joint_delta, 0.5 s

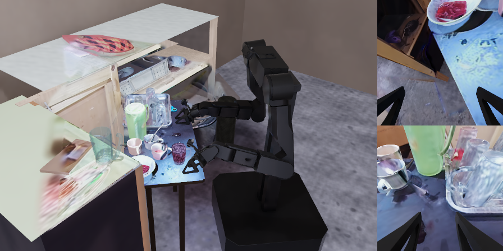R joints 6 -3 6 -106 5 -7 35, 426 -163 83, 90 -3 -43, -4 -100 0, 47. L joints -3 -23 -2 110 4 -15 -54, 412 271 95, 77 -1 -64, -33 -86 -38, 99. Camera 544 1569 1232, -9 -82 -56, -99 11 0

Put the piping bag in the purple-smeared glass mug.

R507500571515514442500501 L498500503508501500501500
